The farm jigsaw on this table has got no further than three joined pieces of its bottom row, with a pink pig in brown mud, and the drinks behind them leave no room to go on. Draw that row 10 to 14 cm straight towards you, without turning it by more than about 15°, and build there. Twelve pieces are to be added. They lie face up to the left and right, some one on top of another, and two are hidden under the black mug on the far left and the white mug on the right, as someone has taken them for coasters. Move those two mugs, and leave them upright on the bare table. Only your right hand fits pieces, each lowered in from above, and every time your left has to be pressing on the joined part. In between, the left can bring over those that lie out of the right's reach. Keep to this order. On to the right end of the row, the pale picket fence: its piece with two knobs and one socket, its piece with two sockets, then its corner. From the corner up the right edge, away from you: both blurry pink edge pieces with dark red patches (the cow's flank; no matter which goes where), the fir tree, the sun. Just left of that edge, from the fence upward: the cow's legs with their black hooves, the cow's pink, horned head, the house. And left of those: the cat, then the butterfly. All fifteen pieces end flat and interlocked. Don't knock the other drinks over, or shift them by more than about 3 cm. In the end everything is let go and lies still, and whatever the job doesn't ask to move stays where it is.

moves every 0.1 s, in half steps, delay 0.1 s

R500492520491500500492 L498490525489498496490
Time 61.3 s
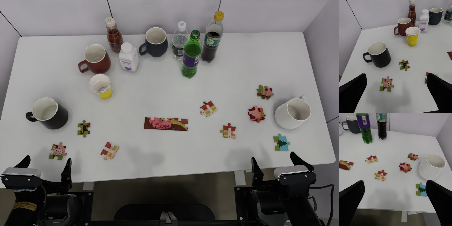C570 R577670279494550586599491512100 L426670278496552585599514497100

R498482538483500501492 L497482550480496494490
R498476556478502501490 L495478573473492490486
R497474565480502500493 L494478587473490490490
R499482549489502501500 L497484563483492492500
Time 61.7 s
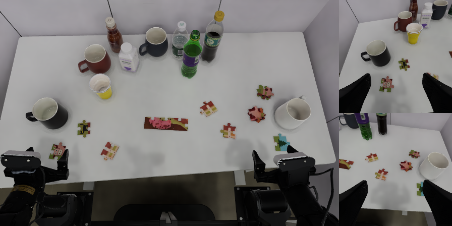C570 R577669284494560580599493513088 L425669285495564577599511497083

R506488550489506501492 L493494565484492494491
R513490556486512502493 L490500573482492495491
R514492553487512501500 L490502569484490494495
R522496556487516501492 L485508571485488496490
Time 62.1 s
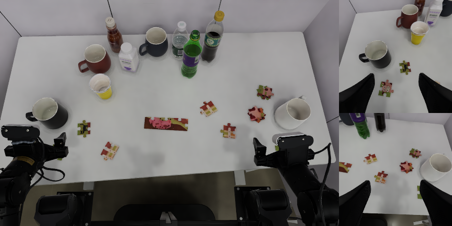C570 R577667292495567574599495510080 L424669295494573568600507501072

R531500561487518500493 L482516575482488495491
R533502560487518501500 L482518575484488494500
R533506560487516501493 L479526574484488494490
R534510559487518501493 L480534576484488494490
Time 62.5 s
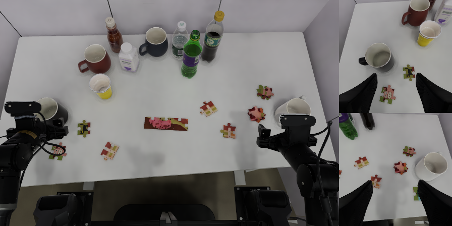C570 R582668301502574568600496500071 L421672306491581559600507506061

R535514561486518502500 L478540576483486492495
R541518560486520504492 L478546575483486492491
R547522558488520503492 L476552571484488494491
R548524555488518503500 L477556568484488494495
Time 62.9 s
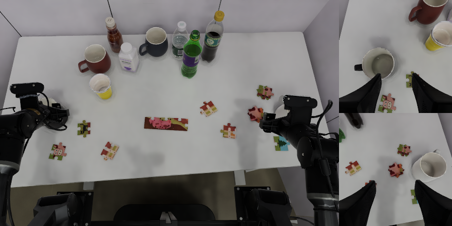C570 R588672311507581559599499490059 L416682319490589545599505512046

R536518543492514502500 L483540552491490495500
R542524542492516502493 L491520533496494497500
R551534547489518505493 L495506518
R556536549488520503500 L497500512
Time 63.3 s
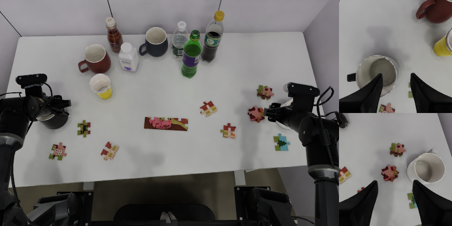C570 R594678318510585551598500481053 L415687325490591540599504515045

R539524535493514503500 L498498510
R533522529495512503493 L499498507
R533522524496510502493 L499498507
R533522524496510502500 L499498507
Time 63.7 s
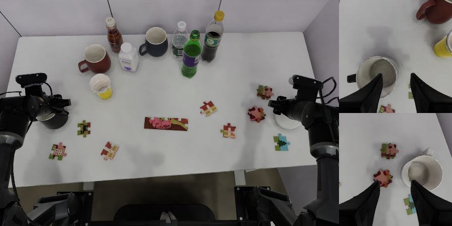C570 R600683322512588545597500474046 L414687325490591541599504516045

R530520521496510502500 L500500504
R524516518496508502500
R520512515498506501500
R519510513498506501500
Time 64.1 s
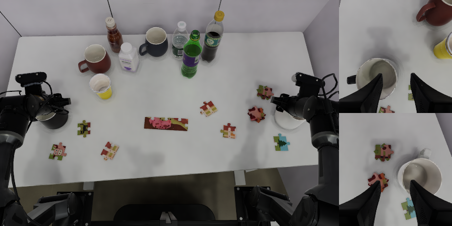C570 R603686324512590542596501471046 L414687326490591541599504516045

R519510513
R519510513500506500500
R518510514500506500500
R514506511
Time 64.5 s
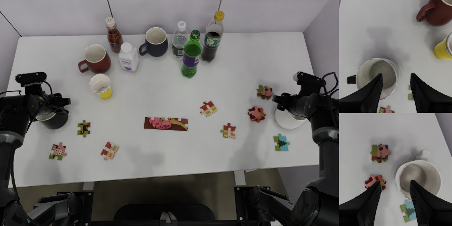C570 R605688326513591541595501469046 L414687326490591541599504516045

R511502508
R510500507
R510498507
R509498505
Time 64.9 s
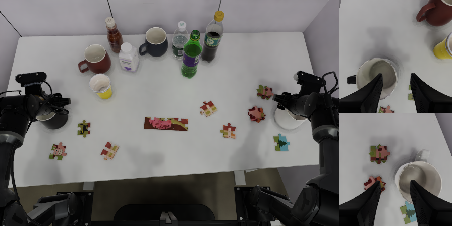C570 R606689326513591540595501468046 L414687326490591541599504516045

R506498504
R504500503
hold
hold
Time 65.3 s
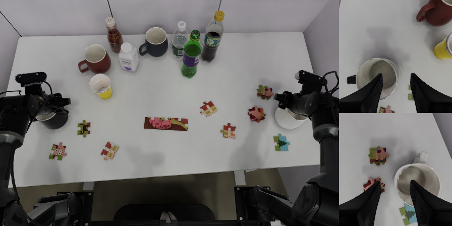C570 R607689327513590541594501467046 L414687326490591541599504516045

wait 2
R504516503 L498518501
R507530506 L497534504499498498500
R506532504498502501500 L498534501
R502534499 L500532500
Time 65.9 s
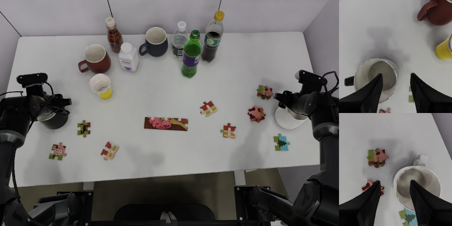C570 R608691328514590541594501466046 L414691326490591541599503517045

R501532497 L500528500
R500530496 L500528500
R500526496 L500522500
R497524495 L502520499
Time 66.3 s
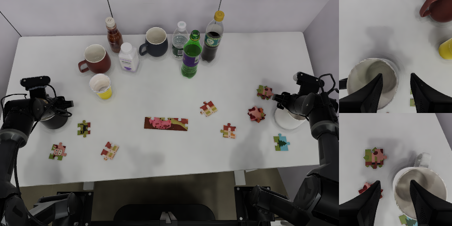C570 R608695329514590541594501465046 L414695327490591541599503517045

R497524495 L502520499
R497526493 L501520497
R497526493 L499520498
R497520493 L499514498
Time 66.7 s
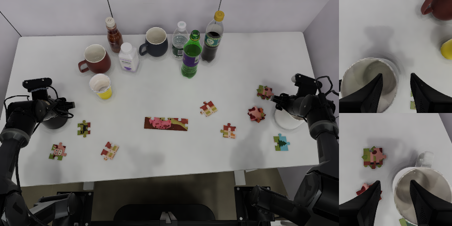C570 R608698329514590541594501465046 L414698327490591541598503517045

R497512493 L501508497
R497508493 L501504497
R497508493 L501504497
R497508493 L501504497
R497508493 L500504496
R497506493 L499504498
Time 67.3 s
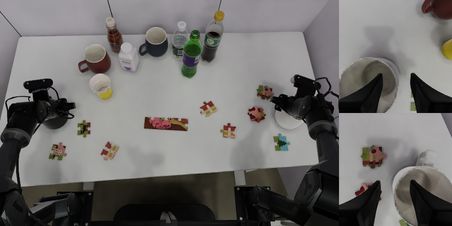C570 R608699329514590541594501465046 L414698327490591541598503517045

R498504496 L499502498
hold
hold
hold
R499500498499500498460 L500500500500502500460
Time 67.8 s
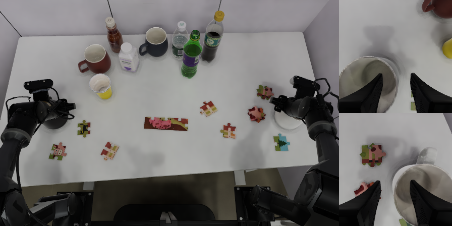C570 R608699328514591540594501466046 L414699326490591541598503517045

R499500498499500498460 L500500500500502500460
R499490503500500500470 L499488503500500500471
R499478507500498500490 L498476505500500500491
R505468520500498500493 L489466519500498500493
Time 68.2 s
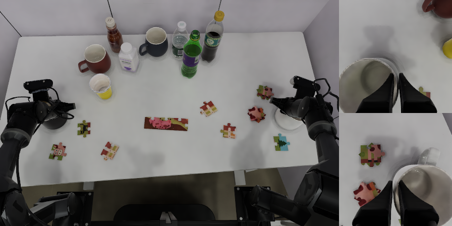C570 R608699327514591539594501465008 L414699326490591540598503517007

R509456538502498499493 L481456535503496501493
R517454565505496497493 L467456562505496502493
R519458584508496498493 L459460577508494503493
R515466575508496498493 L463468566506496504493
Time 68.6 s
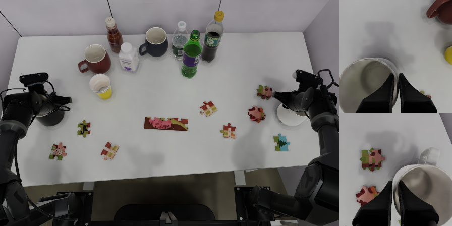C570 R610697333513592537594501465008 L410696331490592537598503520007

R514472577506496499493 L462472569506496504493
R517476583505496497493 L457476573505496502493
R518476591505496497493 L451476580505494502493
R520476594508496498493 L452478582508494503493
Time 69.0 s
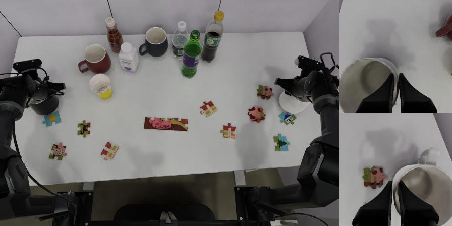C570 R613696344513592536594501466008 L404696341488592536597503524007

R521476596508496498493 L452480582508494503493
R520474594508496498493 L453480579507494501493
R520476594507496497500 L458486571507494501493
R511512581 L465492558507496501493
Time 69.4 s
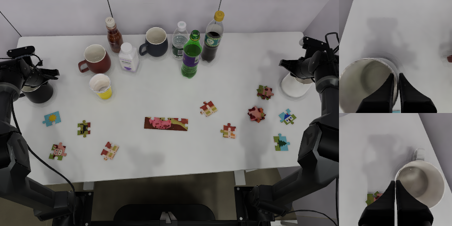C570 R618692361514590542594501467000 L396698353486592536596503528007

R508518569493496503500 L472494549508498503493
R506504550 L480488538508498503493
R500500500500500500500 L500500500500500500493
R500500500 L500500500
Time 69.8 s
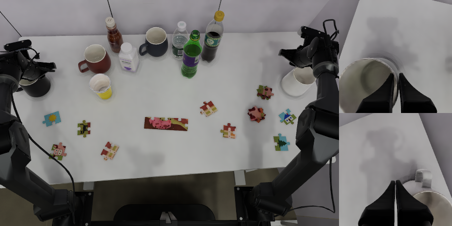C570 R621696371513591539595500467000 L392699360486592536595503530007

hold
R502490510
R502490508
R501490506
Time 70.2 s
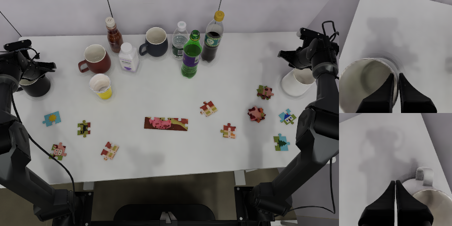C570 R620697370513591539595500467000 L392699360486592537595503530007

R501490506
R500466500503500501522 L497500504501500502493
R499448494503500501522 L497500508
R498444486501500502514 L495500509
R496456473501500502524 L496500511503500501493
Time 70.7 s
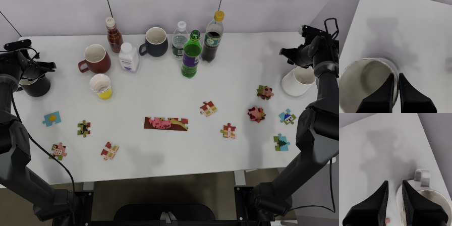C570 R621692370513591540595500468021 L392699360486592536595503530007

R498470468501500502524 L496500511
R499484465501502502511 L495500509505500502493
R498492468 L495500509
R498494472 L495502509
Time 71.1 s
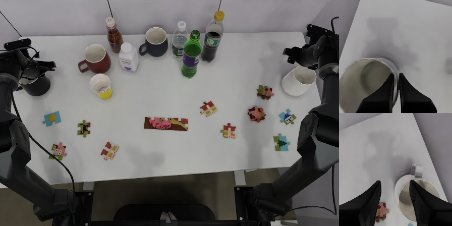C570 R620689366513591540594500467045 L392699361486592537595503530007

R499490478 L495502509
R500490480 L495502509
R500490480503502501500 L495502509
R499492483 L495502509
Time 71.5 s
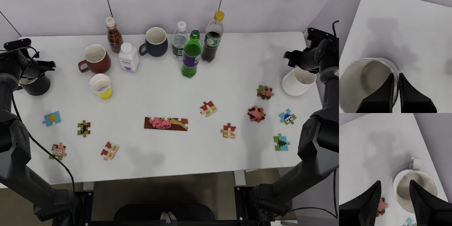C570 R620688363514591540594500467045 L392699361485592537595503530007

R499492489 L495502509
R501492493 L495502509
R500494496 L495502509
R500494496 L496502506
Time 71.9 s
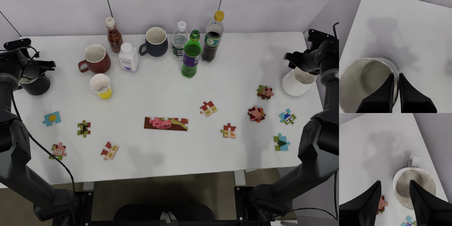C570 R620688362514591540594500467045 L392699361485591538595503530007

R500494496 L497502504
R500494496
R501496497
hold
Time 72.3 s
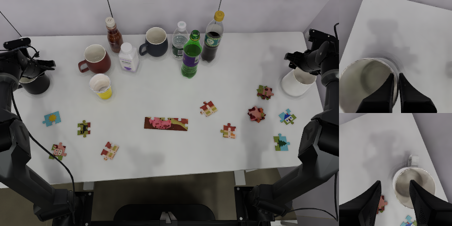C570 R620687361514590540594501466045 L391699362485591539595503530007

hold
hold
hold
R498520496
R497536495
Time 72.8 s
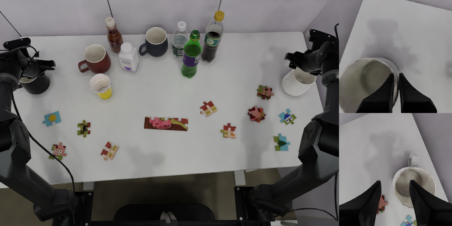C570 R620687361513590541594501466045 L391699362485591539595503530007

R497538495
R497534499
R499528503
R501526502
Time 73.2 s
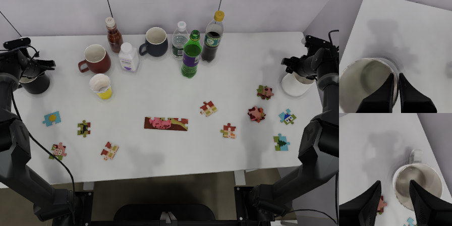C570 R620693360513590541594501466045 L391699362485591539595503530007

R499524503
R500526500
R500526500
R500530500
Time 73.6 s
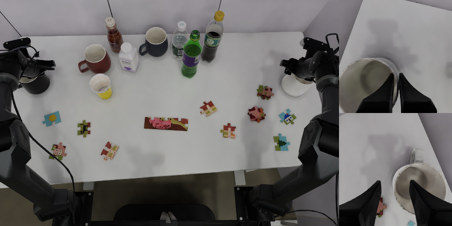C570 R620695360514590542594501466045 L391699362485591539595503530007

R501530502
R501524502
R500518500
R500514500
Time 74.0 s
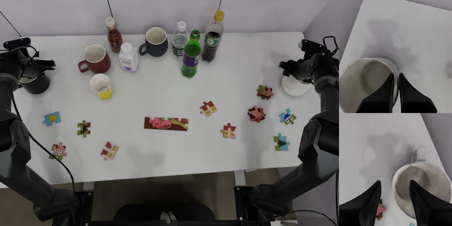C570 R620697360514590542594501466045 L391699362485591539595503530007

R500512500
R500512500
R500512500
R500510500
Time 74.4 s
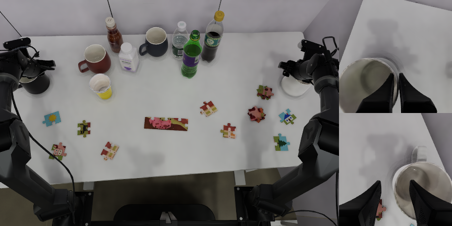C570 R620698360514590541594501466045 L391699362485591539595503530007

R500506500
hold
hold
hold
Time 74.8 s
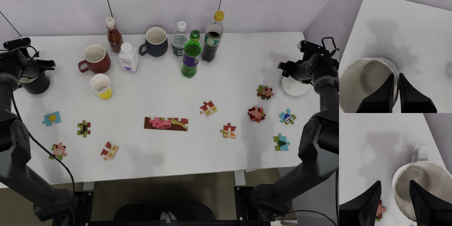C570 R620699360513590541594501466045 L391699362485591539595503530007

hold
R500500500499500498460
R500500500497500499460
R498488501497500499471
R499476503499500498491
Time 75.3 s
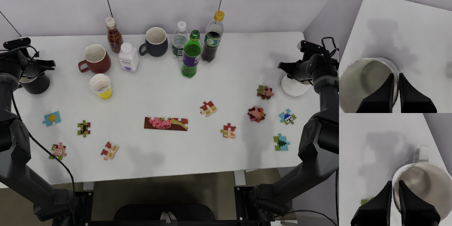C570 R620699360513591540594502465007 L391699362485591539595503530007

R502466519499498498494
R505454535501496497494
R507456563503494496494
R506460574505492496494
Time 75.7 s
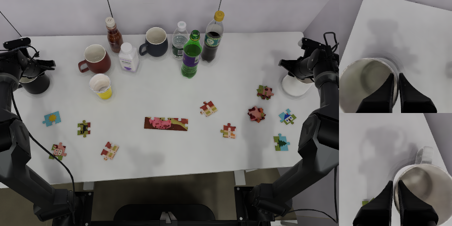C570 R621698363512592537593502464007 L391699362485591539595503530007

R504468573506492495494
R501472548505494496494
R501478539505494496494
R501482535505494496494
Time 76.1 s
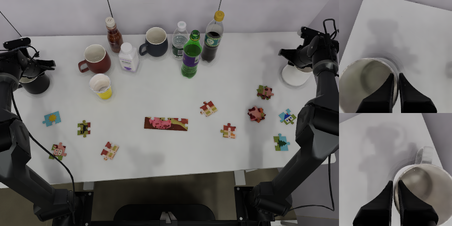C570 R622699373511592537594502466007 L391699362485591539595503530007

R501482535506494495494
R500482533506494495494
R499484527506494495494
R499486521505496496494
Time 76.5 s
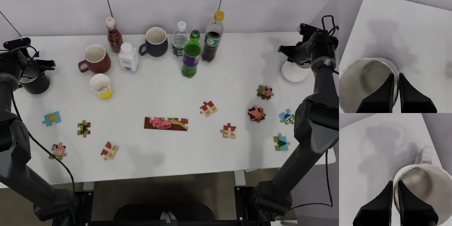C570 R622699377512592538594502467007 L391699362485591539595503530007

R496492515503496496494
R497496512503496496494
R496502511
R495502509
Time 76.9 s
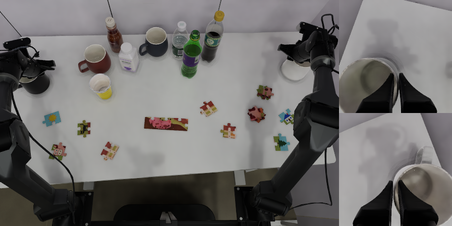C570 R622699378512591539594502467007 L391699362485591539595503530007

R497502508
R496502506
R495502504
R495502504
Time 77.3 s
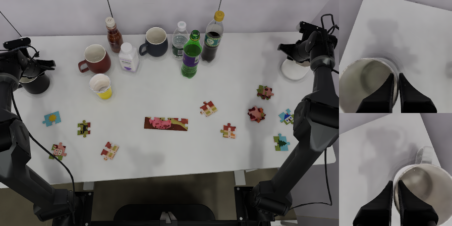C570 R622699379512591540595502467007 L391699362485591539595503530007

R495502504
R497502504
R497502504
hold
hold
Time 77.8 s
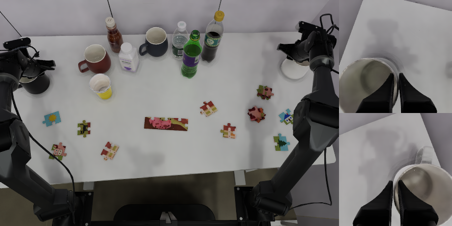C570 R622699379512591540595501468007 L391699362485591539595503530007

hold
hold
R498502501500500500530 L500502500500500500529
R497502499500498500530 L500502500500498500529
R497480493498500501521 L505480491500498500520
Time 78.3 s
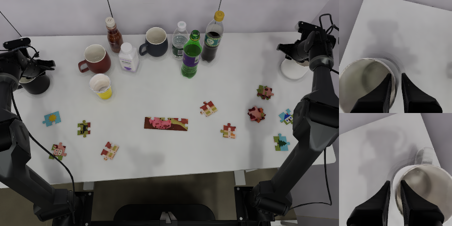C570 R622700380513591540595500469024 L391700362485591539595503530024

R497454484 L507450486
R496434478 L507430481
R495420476 L509416481
R476438472500492500500 L527438468500506500500
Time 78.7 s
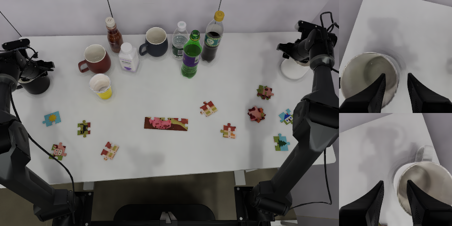C570 R621696378512591539595500470036 L391697360485592537595503530035

R456464468496484497500 L544464453496512500500
R443486463494478496500 L561488442491516500500
R456494472495484498500 L548492457493512499500
R459494475496484497500 L552496456493514499506
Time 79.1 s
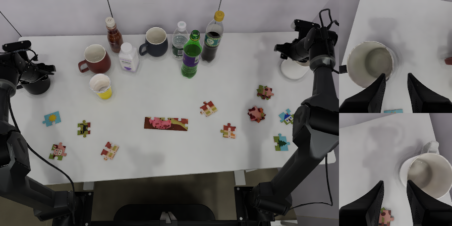C570 R614692374510592537598498479036 L396693353486592536597505525035

R457492474498482496500 L560508445488516499506
R448492469496478495500 L571514434486520498500
R463490478498484496500 L549504453490514498500
R463490478498484496505 L546496456493514499500
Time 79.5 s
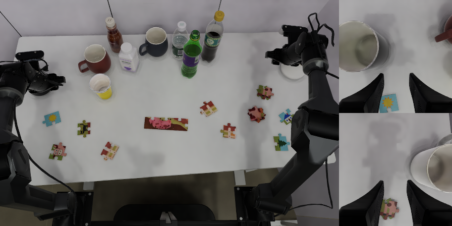C570 R605694369507594534600496492036 L406697343490595529599506515041

R459492473498482496505 L552494451493514499500
R450494468496478497500 L565500441491518500500
R465492477499484498500 L546496456494514501500
R463492478498484496500 L546496456494514501505
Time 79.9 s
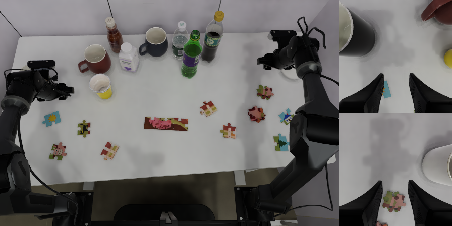C570 R599695366505595532600494502040 L413698337493596526600505507041

R457492474498482496500 L550498450493516499505
R446494470496478497500 L560502439490518498500
R465492477499484498500 L543498455493514499500
R465494477499484498500 L545498455494514501500
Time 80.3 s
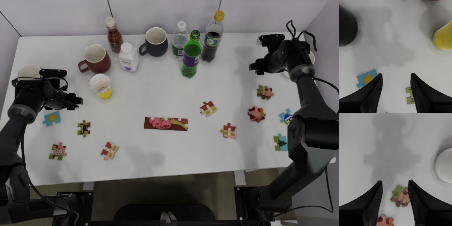C570 R590696361502595530599493515040 L422701328496598521600505497045

R459494473496482497500 L551500449493516499500
R446496470496478497500 L560504439490518498500
R463494478497484499500 L541500456493512499500
R464494475497484499505 L543500455494512501506
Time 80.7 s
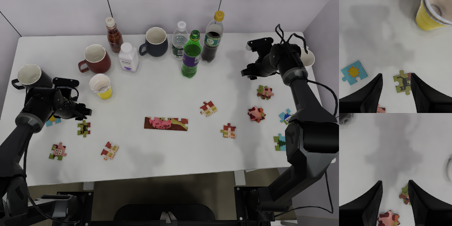C570 R584697358501596528596492525040 L429703321498599517599505487045

R460496470496482497505 L550502450493512499506
R446498466495478498500 L560506439491516500500
R464496475497484499500 L540500454493510499500
R466496474496484497500 L540500454492510502500
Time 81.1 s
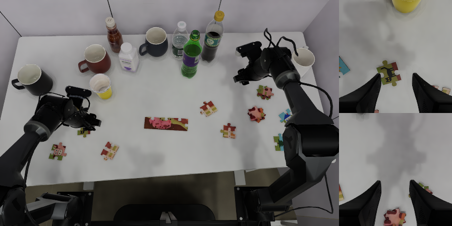C570 R576698355499597525593492536045 L437705313499599513598504478051

R460498470496482497500 L547502449492512502500
R448498465495476498500 L557508438489516501500
R463496473497484499500 L538502454492510502500
R463496473496484497500 L538502454492510502506
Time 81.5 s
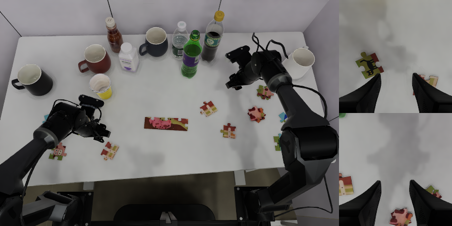C570 R568699351497597523587491549045 L446708304499600507595503468051

R456498468495482498500 L546504447492512502506
R450500464495478498500 L552508442490514502500
R440502457492472497500 L545514450493510503500
R434504454491470495500 L534518460493508503500
